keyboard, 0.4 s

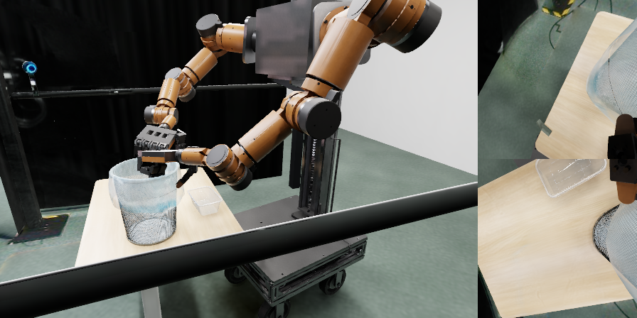R -302 442 1064, 3 100 5, 66 -6 75, 41, tips -93 -77 146, -102 -121 149, -79 -140 144, -38 -90 37, -19 -109 35. L -244 441 928, 6 100 -1, -100 6 4, 40, tips -94 77 146, -101 120 147, -78 138 142, -38 90 37, -18 109 35. Base. Camera 659, 0 34 94, 100 0 0

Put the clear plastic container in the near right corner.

R> d4 r54 w20 j1 z19 thumb 0 3 3 index -7 -10 5 middle -6 -10 6 L> d17 r56 s8 i1 z17 thumb 0 -3 3 index -7 10 5 middle -8 13 8
